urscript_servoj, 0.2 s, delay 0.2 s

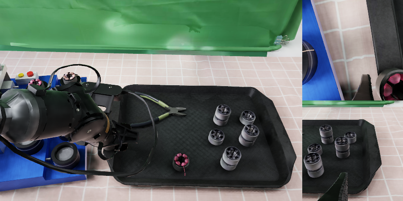R joints 0 -3 2 4 22 -3, 174 -293 138, 95 2 -31, 3 -100 0, 100. L joints -36 100 -55 24 29 -46, 334 110 56, 42 -6 -90, -15 -99 0, 54. Camera 17 28 521, 68 -2 -73, 0 -100 2
servoj([-0.0070, -0.0453, 0.0428, 0.0637, 0.3876, -0.0506]) # right
rq_move(0) # right
servoj([-0.6290, 1.7403, -0.9656, 0.4108, 0.4988, -0.8001]) # left
rq_move(118) # left

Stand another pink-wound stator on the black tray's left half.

servoj([-0.6290, 1.7408, -0.9656, 0.4118, 0.4981, -0.8001]) # left
rq_move(187) # left
